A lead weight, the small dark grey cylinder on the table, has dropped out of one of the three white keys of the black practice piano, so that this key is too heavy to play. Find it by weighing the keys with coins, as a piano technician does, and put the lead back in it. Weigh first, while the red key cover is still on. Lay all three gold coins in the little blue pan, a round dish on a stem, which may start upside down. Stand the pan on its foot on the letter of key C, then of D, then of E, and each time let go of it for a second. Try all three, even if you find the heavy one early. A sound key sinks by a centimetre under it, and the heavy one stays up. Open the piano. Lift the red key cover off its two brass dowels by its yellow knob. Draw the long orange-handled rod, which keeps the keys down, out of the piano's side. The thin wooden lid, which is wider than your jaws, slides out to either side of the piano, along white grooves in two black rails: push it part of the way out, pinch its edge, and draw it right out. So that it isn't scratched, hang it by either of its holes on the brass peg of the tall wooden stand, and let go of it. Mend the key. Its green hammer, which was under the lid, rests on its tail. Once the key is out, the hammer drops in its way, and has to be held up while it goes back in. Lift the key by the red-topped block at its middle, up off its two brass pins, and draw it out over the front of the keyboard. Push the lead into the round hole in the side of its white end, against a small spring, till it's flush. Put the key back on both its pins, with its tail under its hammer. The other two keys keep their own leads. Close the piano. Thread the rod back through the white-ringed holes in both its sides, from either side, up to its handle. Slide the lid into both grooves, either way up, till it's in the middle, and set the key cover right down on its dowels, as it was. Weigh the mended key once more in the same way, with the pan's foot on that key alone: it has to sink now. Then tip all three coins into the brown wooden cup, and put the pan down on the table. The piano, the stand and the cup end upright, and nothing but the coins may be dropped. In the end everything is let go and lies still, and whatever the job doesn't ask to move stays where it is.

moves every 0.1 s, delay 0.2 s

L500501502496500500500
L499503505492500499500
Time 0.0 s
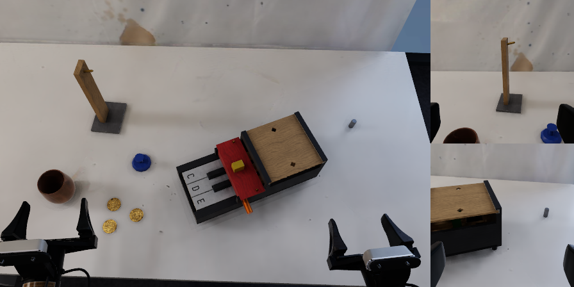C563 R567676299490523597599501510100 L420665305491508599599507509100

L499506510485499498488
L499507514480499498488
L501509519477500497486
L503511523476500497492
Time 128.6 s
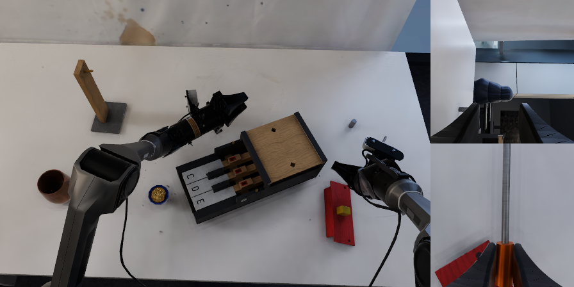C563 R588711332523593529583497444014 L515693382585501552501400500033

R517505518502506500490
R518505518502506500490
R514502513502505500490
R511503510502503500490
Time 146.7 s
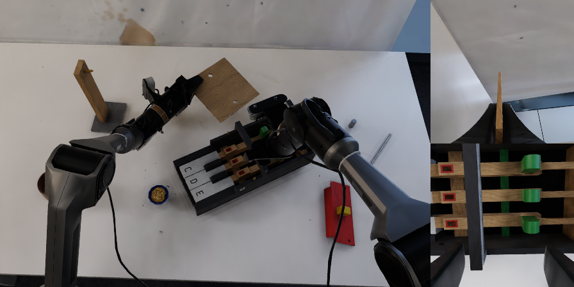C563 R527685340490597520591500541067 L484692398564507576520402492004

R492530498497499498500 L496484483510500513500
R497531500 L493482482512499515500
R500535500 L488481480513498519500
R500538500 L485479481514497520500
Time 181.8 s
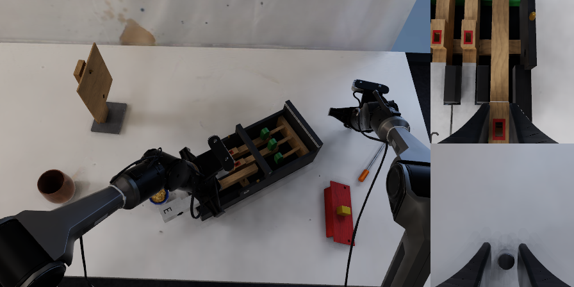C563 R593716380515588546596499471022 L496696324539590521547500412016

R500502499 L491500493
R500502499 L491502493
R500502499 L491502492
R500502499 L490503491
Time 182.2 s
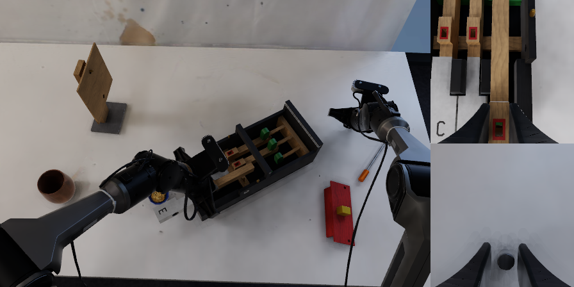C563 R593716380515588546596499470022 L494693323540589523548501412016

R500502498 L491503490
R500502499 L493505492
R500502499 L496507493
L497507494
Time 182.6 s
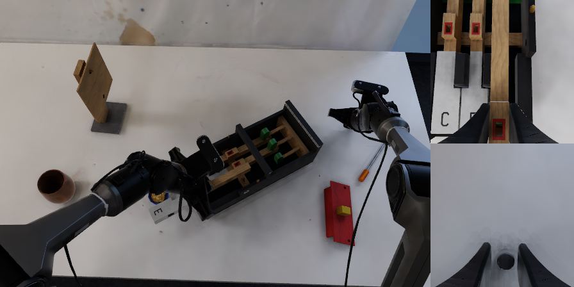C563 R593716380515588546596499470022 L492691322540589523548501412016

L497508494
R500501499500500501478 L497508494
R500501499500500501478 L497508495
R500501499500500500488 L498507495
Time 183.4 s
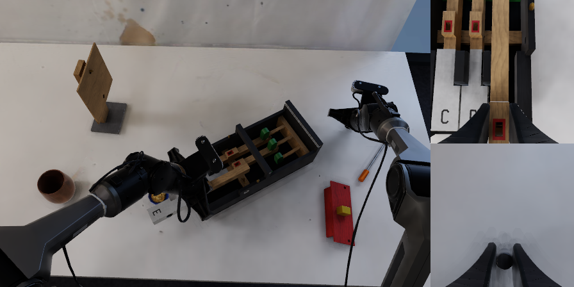C563 R593716380515587547596499471013 L491691322540589523548501412016

R500501498 L498506495
L498505497
R500501498 L499503498
L499502499
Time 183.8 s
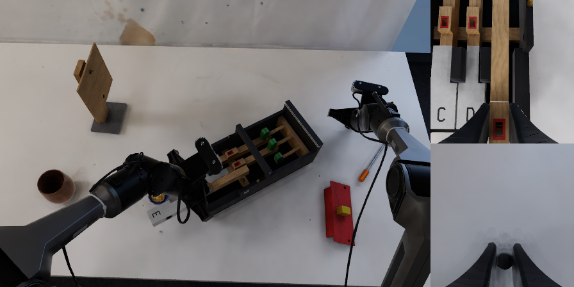C563 R593716380515587547596499471013 L491692321540589522548500412016

L500502499
L500502499
L500502499
L500502499
L499502499
L499502500
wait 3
L498489508498496498490
L496476517496492496490
L498464530495489494490
L501458538494486492490
L506469539493487492490
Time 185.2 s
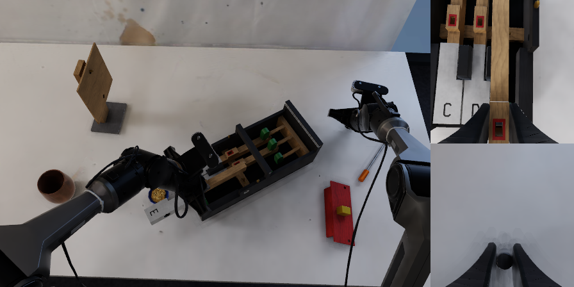C563 R593716380515587546596499471013 L490689324540589520551497414016

L509483533492489494490
L510492527493492496490
L509496521494494497490
L507496515496495497490
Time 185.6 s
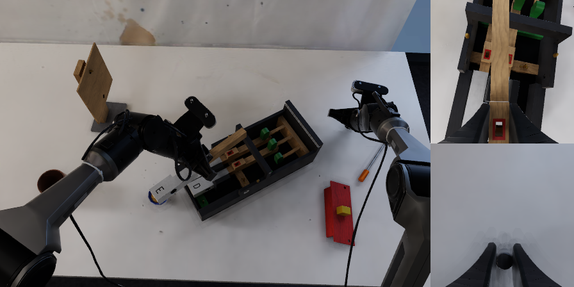C563 R593716380515587546596499471013 L492679336544587521562487422016

L506497513497496497490
L506499512497496498490
L506499512498497498490
L505500511498497499490
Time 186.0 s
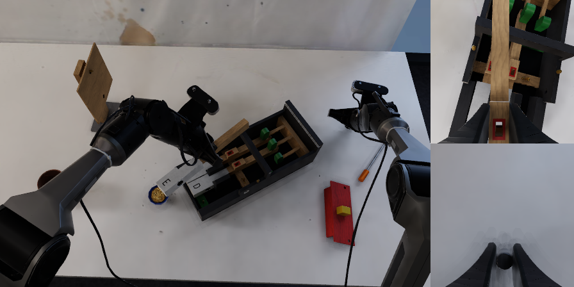C563 R593716380515587546596499471013 L494678341545587519565482426016

L505499511498497499490
L505499511498497498490
L505499510498497498490
L503500507
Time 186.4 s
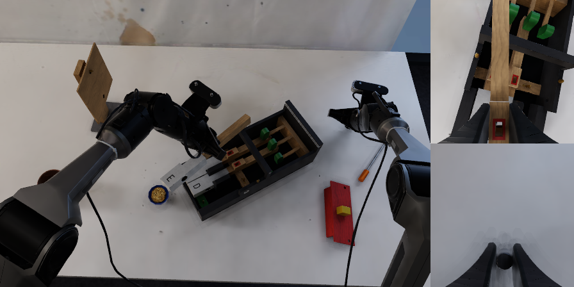C563 R593716380515587546596499471013 L495679344545587518567480428016

L503499505
L502499503
L502499503
L502499503
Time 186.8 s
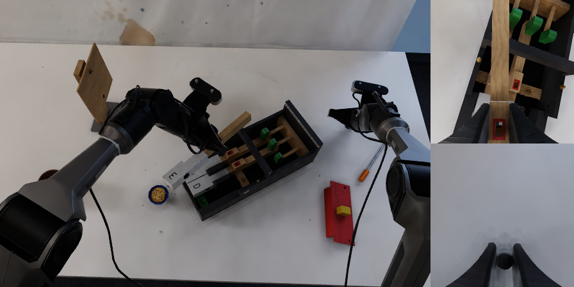C563 R593716380515587546596499471013 L496679345546587517568479429016

L502499503
L502499503
L502499503
L502498503
L501499502
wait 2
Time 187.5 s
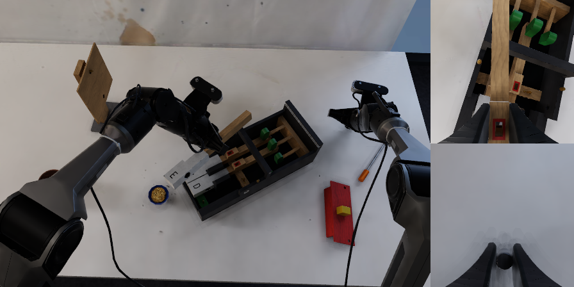C563 R593716380515587546596499471013 L496679346546587517568478430016

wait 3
R498480500501501501490
R497459499
R481447498506502507490
R466439501513504513490
R454445499517505517490
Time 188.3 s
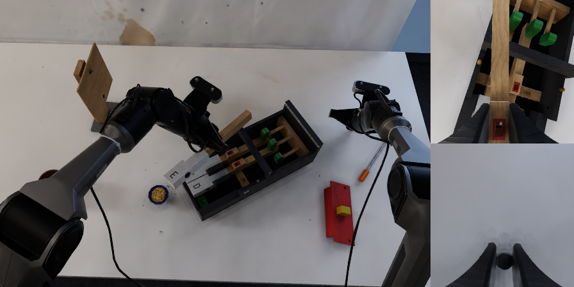C563 R592713377514589542595499469013 L496679346546587517568478430016

R448455495518506519490
R451462496517507519490
R457464497517507518490
R465466499515506515490
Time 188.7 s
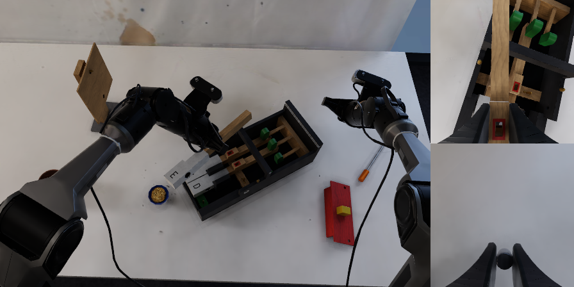C563 R578698375502585553592519465013 L496679346546587517568478430016

R466467498515506514490
R465467496515507515490
R468468496514507514490
R467470494513507515490
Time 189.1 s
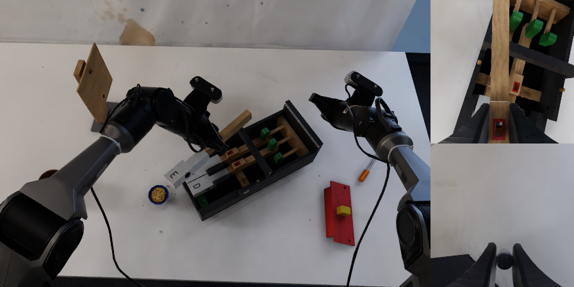C563 R566691372492577563585538463013 L496679346546587517568478430016

R466471492513507515490
R465474491513507515490
R465478488512507515490
R462481485510507516490
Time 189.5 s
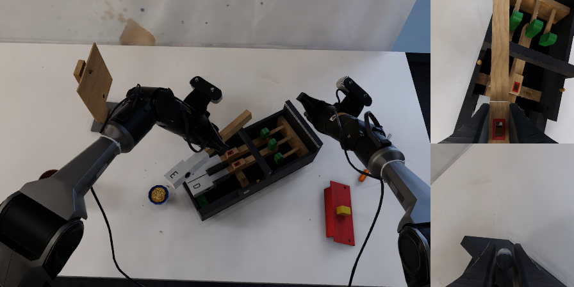C563 R554686369486569571575554462013 L496679346546587517568478430016

R462484483509507516490
R475485490508506512490
R477486489508507511490
R475487485508508512490
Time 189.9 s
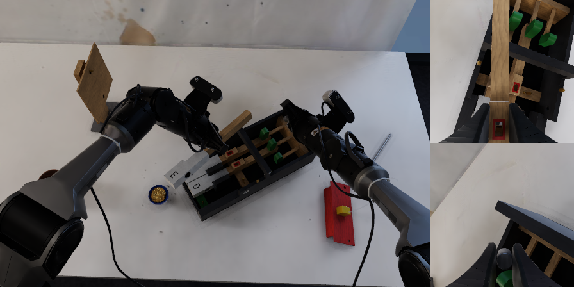C563 R541684362480562576564567462013 L496679346546587517568478430016

R471488481508509514490
R478488486507507510490
R480488485506507510490
R478488481506508511490
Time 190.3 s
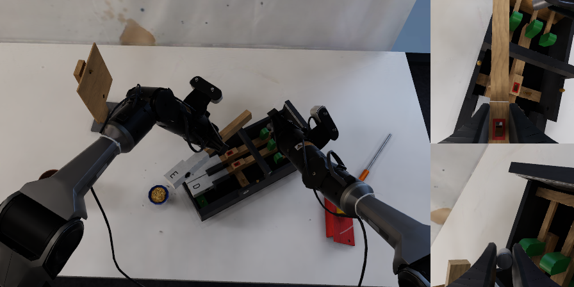C563 R530684356477557579552576461013 L496679346546587517568478430016

R475489476506509513490
R483490483505507510490
R484489483505507510490
R482489480505508511490
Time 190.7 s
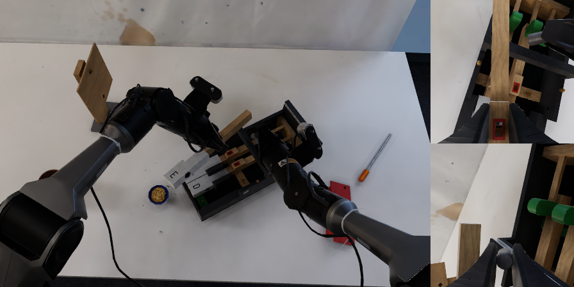C563 R521684349475553581541582460013 L496679346546587517568478430016

R477489474505509513490
R485489481504508510490
R486489481504508510490
R484490479504508511490
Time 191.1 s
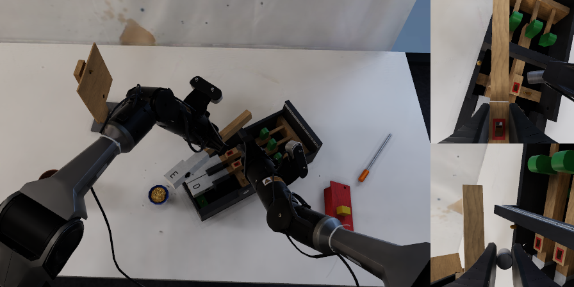C563 R512683341474549584530586459013 L496679346546587517568478430016

R479491473504508513490
R485493480503507510490
R485494480502507509490
R482493478503507509490
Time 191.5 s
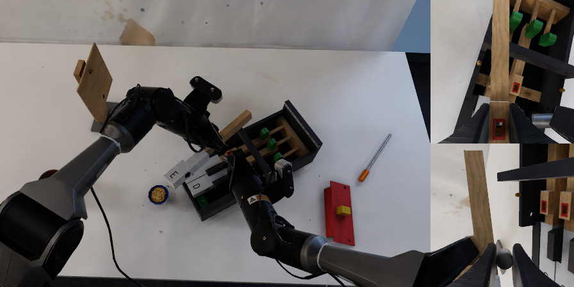C563 R505681332473544586517590459013 L496679346546587517568478430016

R478491476503508511490
R481490481503507510490
R484490487503506509490
R486491490504506507490
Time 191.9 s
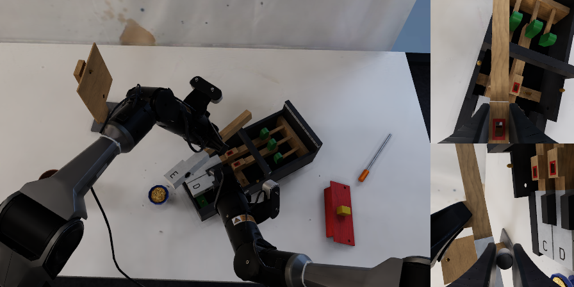C563 R497682324473542587507591458013 L496679346546587517568478430016

R487491492504505506490
R489491494504505505490
R492492496503504505490
R494492497503504504490
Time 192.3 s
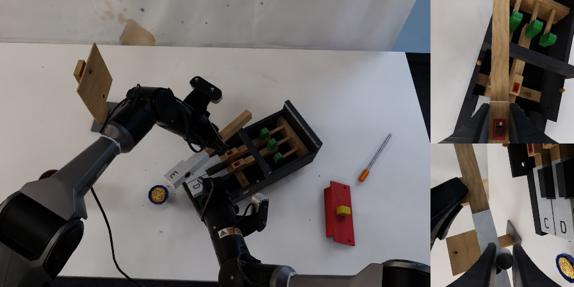C563 R491681320473540588499591459013 L496679346546587517568478430016

R495492498503504504490
R497492500504503503490
R497493504504503502490
R497494507504503501490
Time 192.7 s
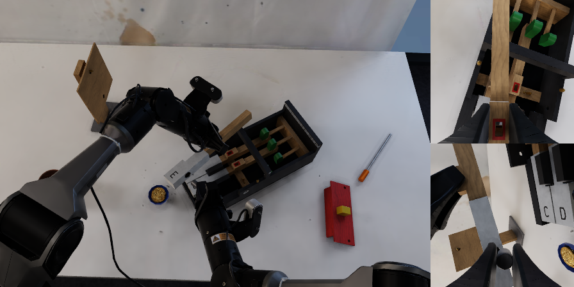C563 R488681318474539588495591459013 L496679346546587517568478430016

R496493508504502501490
R498492506504502501490
R500492505504502501490
R501492505504502501490
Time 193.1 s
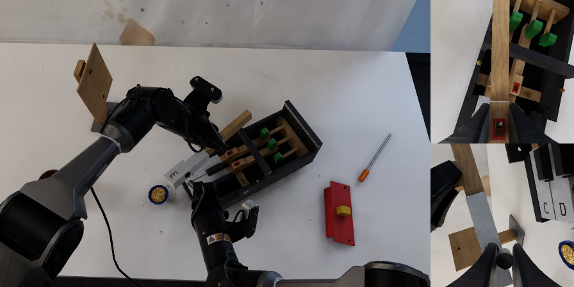C563 R487681318474538589495591459013 L496679346546587517568478430016

R501492505503502501490
R501491505504502501490
R501491505504502501490
R501492505504502501490
R501492505504502501490
R502491505504502501490
R502491505504502501490
R501491505504502501490
R502491505504502501490
R502491505504502501490
R500491507504502501490
R499491509503502501490
R499491510503503500490
R499492510503502500490
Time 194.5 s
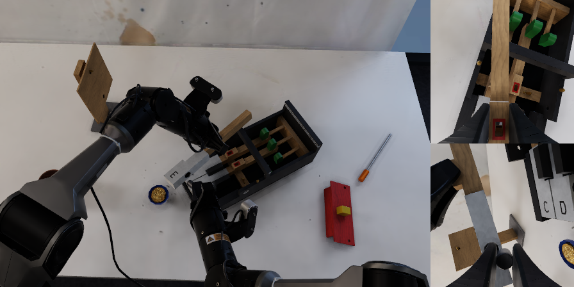C563 R486682318474538589494591459013 L496679346546587517568478430016

R500494508503502500490
R502495506503502500490
R501495505503502500490
R501494505503502500490
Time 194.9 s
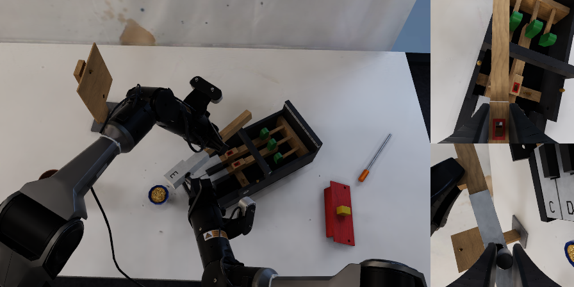C563 R486681319474538589493591459013 L496679346546587517568478430016

R502493505503502500490
R502493505503502500490
R502493505503501500490
R502493505503502500490
R502493505503502500490
R502493505503502500490
R502493505503502500490
R502493505503502500490
R503494505503502500490
R503493506503502500490
R504492506504502500490
R504491506504502500490
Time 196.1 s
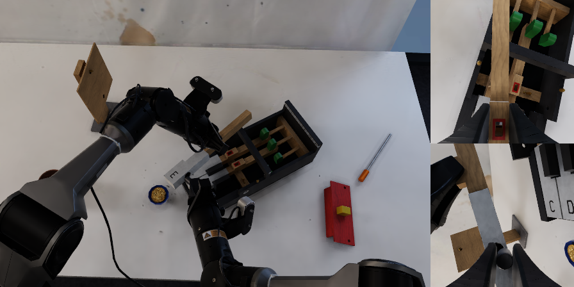C563 R485681320475538589494591460013 L496679346546587517568478430016

R504491506504502500490
R504491506504502500490
R503491505504502500490
R503492505504501500490
R503492505504501500490
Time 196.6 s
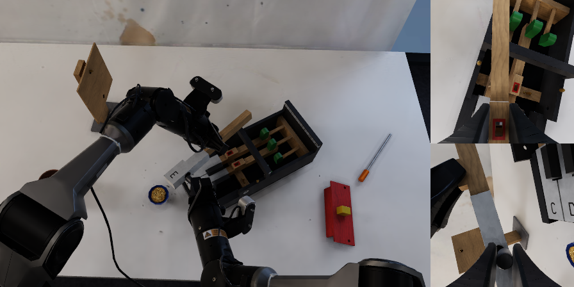C563 R486681320475537589493591460013 L496679346546587517568478430016

R502492504504501501490
R503493504503502501490
R503493504503502501490
R503493504503502500490
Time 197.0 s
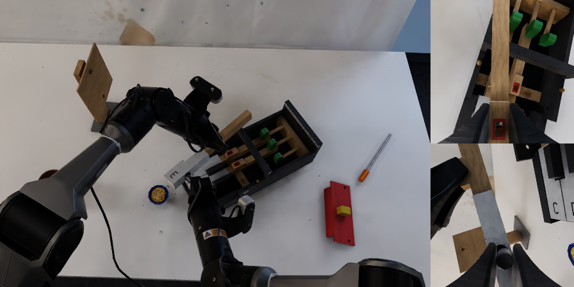C563 R485680320475536590494592461013 L496679346546587517568478430016

R503493504503502500490
R503494504503502500490
R503493504503502500490
R503494504503502500490
R503494504503502500490
R503494504503502501490
R503494504503501501490
R504493504503502501490
R505493504503502500490
R505493504503502500490
R505494504503502500490
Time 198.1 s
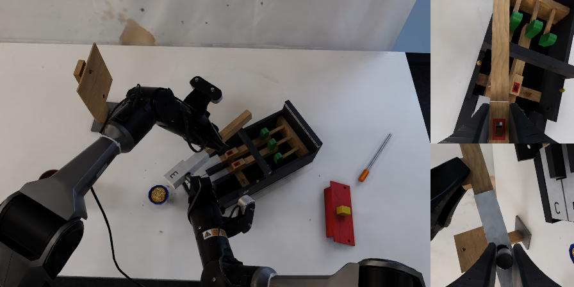C563 R485680320475536590493592461013 L496679346546587517568478430016

R505494504503502500490
R504494504503502500490
R505493504503502500490
R505493504503502500490
R504494504503502500490
R504494504503502500490
R504494504503502500490
R504494504503502500490
R504494504503502500490
R504495503
R502496502
R501497501
R500498501
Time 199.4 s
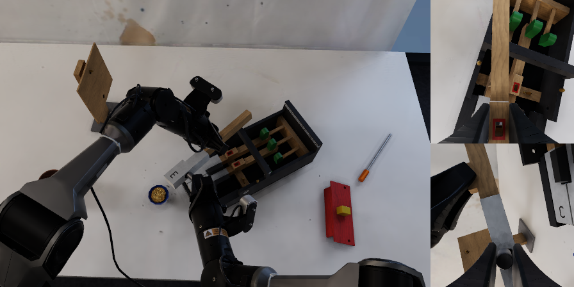C563 R486679321477534591493593463013 L496679346546587517568478430016

R500498501
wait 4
R499500499
R499502498499499500490
R498503498
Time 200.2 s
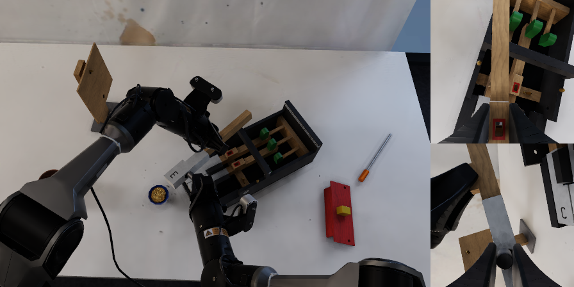C563 R487679321477534591493593464013 L496679346546587517568478430016

R497504497498499500490
R498504497
R498504497
R498504497
R498504497
R498504497
R498504497
R498503498
R499502498
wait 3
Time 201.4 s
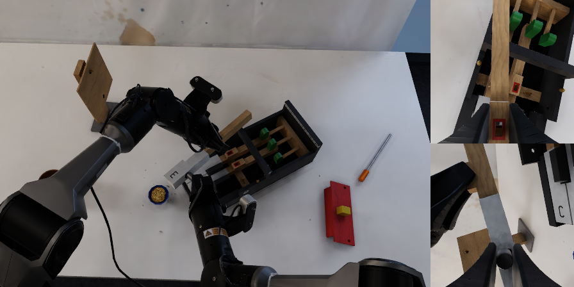C563 R486679321476535591493592463013 L496679346546587517568478430016

R499501499
R498502499
R498501499
R498501499
R498501499
R498501499
R498501499
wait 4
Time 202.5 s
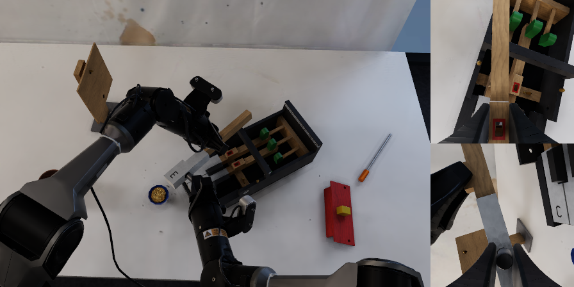C563 R486680321476535591493592462013 L496679346546587517568478430016

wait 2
R499500501
R497500503
R496501504
R496501505
R495502505
R495502505
R494501505
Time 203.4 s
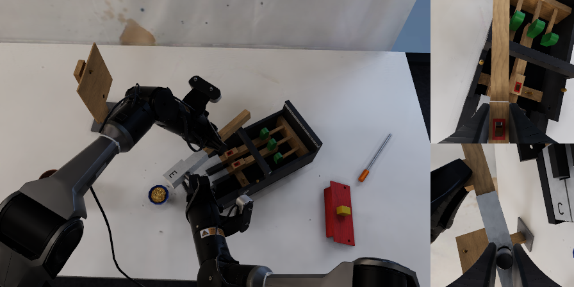C563 R485680321476535591492592462013 L495679346546587517568478430016

R494501505
R494502505
R495502505
R496501504
